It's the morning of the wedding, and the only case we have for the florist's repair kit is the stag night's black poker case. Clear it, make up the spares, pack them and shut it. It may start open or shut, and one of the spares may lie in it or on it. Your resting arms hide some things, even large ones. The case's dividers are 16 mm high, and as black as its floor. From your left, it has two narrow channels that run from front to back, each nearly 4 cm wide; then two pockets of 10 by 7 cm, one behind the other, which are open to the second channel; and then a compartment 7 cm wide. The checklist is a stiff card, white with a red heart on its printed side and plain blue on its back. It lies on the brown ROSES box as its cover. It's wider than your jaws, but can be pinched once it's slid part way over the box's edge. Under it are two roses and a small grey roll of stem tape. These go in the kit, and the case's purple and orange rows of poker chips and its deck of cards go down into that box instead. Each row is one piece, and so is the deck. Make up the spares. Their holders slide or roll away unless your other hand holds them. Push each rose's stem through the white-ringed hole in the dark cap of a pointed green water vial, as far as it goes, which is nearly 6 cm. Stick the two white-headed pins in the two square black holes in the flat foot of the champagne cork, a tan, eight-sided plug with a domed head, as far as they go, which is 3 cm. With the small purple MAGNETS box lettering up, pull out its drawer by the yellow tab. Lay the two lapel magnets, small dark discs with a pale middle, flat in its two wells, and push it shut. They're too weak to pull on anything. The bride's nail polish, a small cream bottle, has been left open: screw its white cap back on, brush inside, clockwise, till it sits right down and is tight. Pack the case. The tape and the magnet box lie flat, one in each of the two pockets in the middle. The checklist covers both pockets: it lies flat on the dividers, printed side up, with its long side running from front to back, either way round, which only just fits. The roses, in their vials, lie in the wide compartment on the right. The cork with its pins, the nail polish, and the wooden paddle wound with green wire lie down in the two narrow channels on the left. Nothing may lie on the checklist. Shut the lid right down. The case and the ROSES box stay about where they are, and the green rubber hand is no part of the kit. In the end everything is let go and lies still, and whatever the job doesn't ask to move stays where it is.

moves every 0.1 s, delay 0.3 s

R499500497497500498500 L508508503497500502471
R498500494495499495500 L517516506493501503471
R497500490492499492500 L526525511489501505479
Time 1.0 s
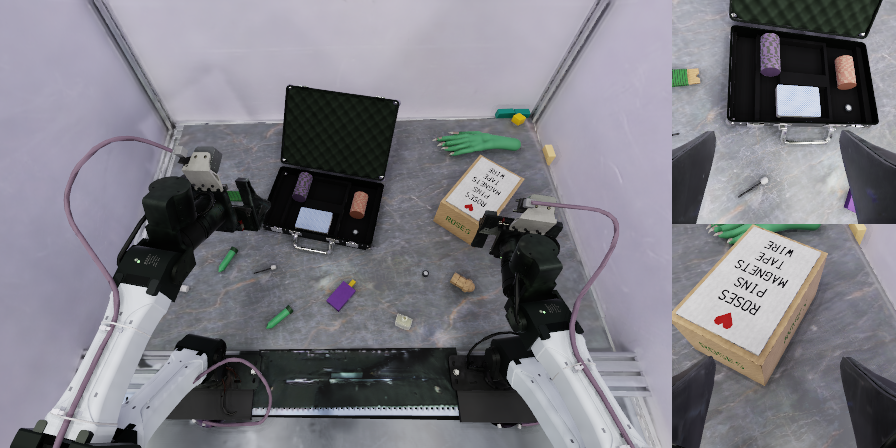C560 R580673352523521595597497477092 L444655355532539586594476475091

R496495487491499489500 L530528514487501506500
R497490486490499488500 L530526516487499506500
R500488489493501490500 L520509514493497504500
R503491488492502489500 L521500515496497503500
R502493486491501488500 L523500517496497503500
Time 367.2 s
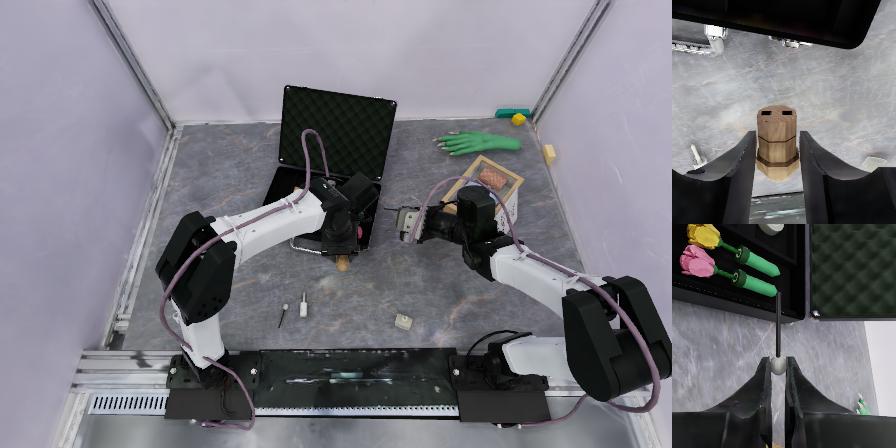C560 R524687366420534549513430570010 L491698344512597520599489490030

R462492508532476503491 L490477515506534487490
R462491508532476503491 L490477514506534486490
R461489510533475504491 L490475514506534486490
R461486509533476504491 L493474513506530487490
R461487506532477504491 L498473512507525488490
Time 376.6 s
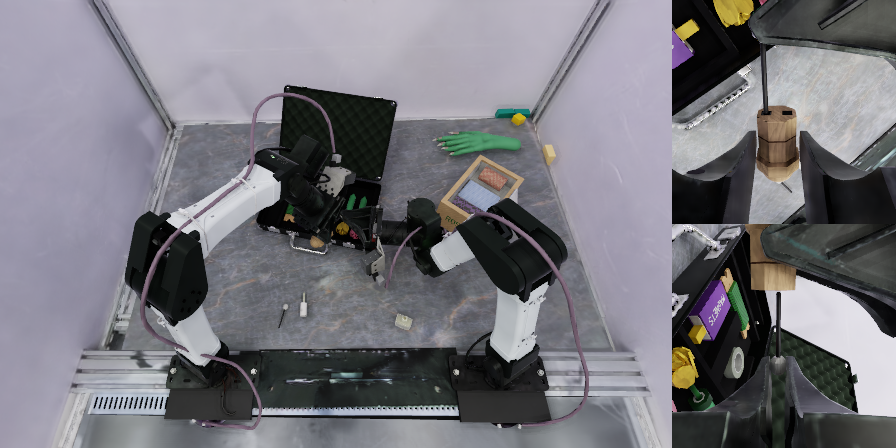C560 R491690362401510513492402518010 L482689352543590508570473434030

R493504491 L502499502501500499490
R492504490 L503499503
R492504489 L503498504
R492504487 L504498505503500498490
R491503485 L505498506503500498490
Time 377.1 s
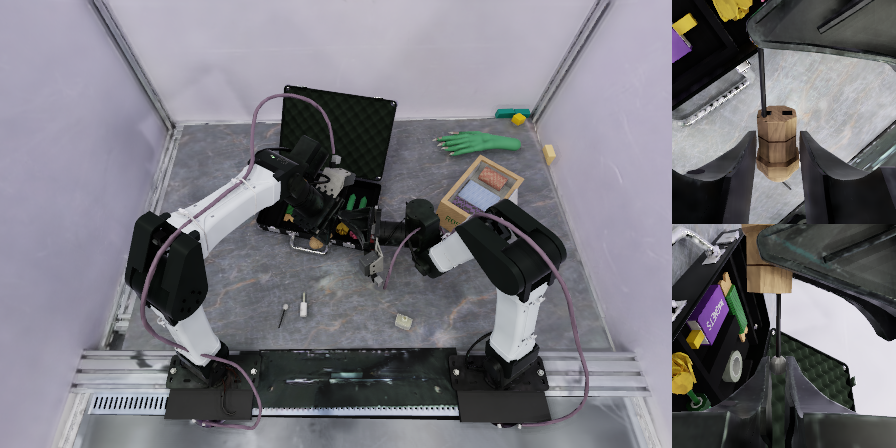C560 R490689362401510513492402517010 L481689351542591507570473434030

R490503485 L506497507504501498490
R489502483499497500491 L506497508504501497490
R488502482499496500491 L506497509505500497490
R488502481499495500491 L506497509505500497490
R486501478498493500491 L507497509505501497490
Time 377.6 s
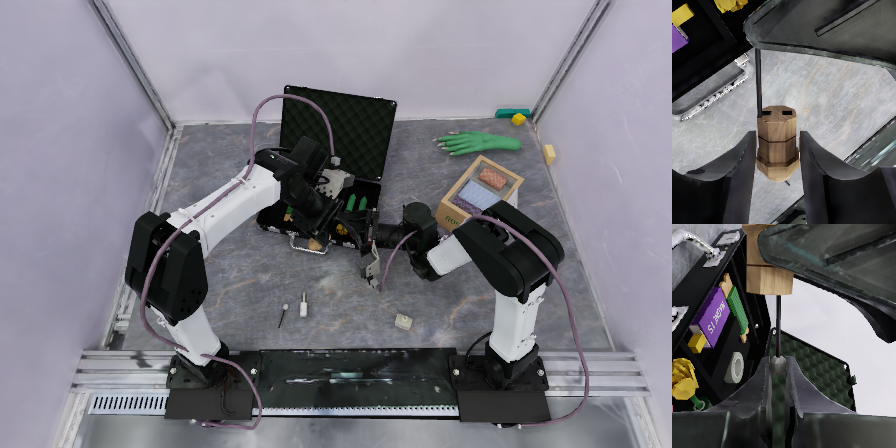C560 R489690361402510516492402517010 L480689351541591505570472435030

R485501476498492500491 L508496509505501497490
R484501474498491500491 L508496509505501496490
R484500472498489500491 L509496510505501496490
R484501470498488500491 L509495511505501496490
R488502474497489500491 L505497507504500498490
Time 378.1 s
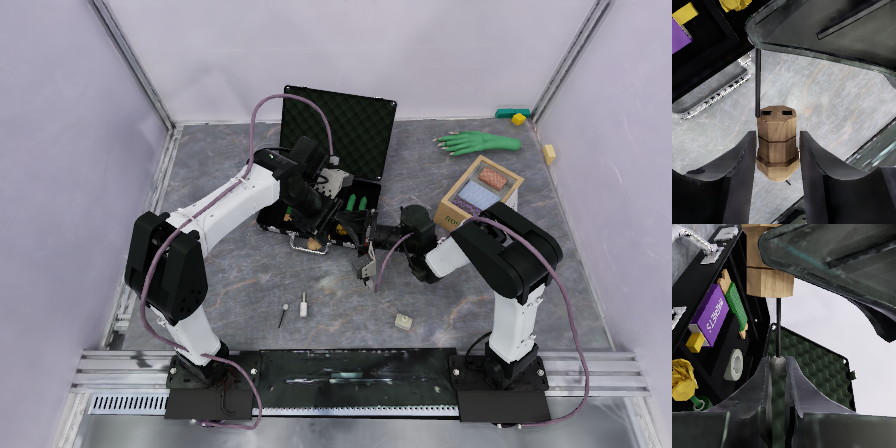C560 R488690361402510519493402516010 L480689351541591505571472435030

R488502474497489500491 L505497507504500498490
R488502474497489500491 L505497507504500498490
R488502474497489500491 L505497507504500498490
R488502474497489500491 L504497507504500498490
R489502475497489500491 L504497507504500498490
R489502475498489500491 L504497507504501498490
R489502475498489500491 L505497507504500498490
R490502477498490500491 L502499504502500499490
R492502479498490500491 L499500502501500501490
R496502484498491500491 L500500502
R499502487498492499491
R499502488498492499491
R501502490498493499491 L500500502
R503502492498493499491 L500500502
R504502494498494499491 L499500502
R505503496498495499491 L498501502
